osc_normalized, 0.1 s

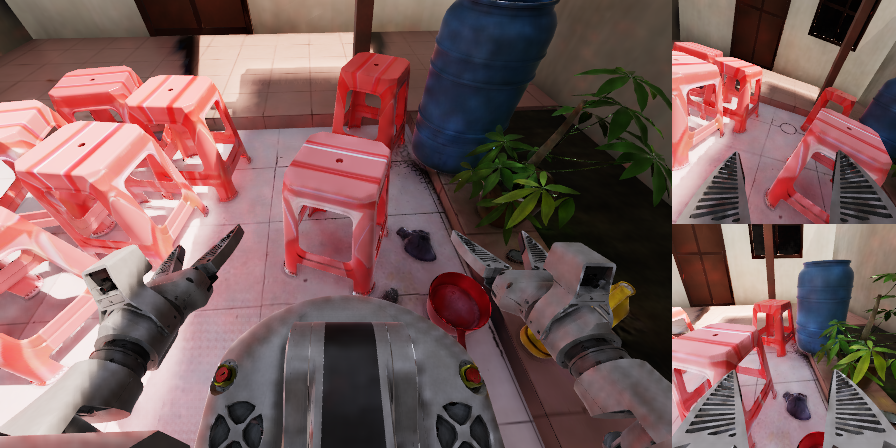R 350 -266 468, 94 0 -33, 0 -100 -2, 119. L 344 267 460, 93 0 -36, 13 -94 33, 119. Base. Head 0 50. Camera 40 26 881, 64 0 -77, 0 -100 0

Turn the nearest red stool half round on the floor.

[0.000, 0.000, 0.000, 0.000, 0.000, 0.000, -0.98, 0.000, 0.000, 0.000, 0.000, 0.000, 0.000, -0.98, 0.028, 0.013, 0.001, 0.000, 0.000]
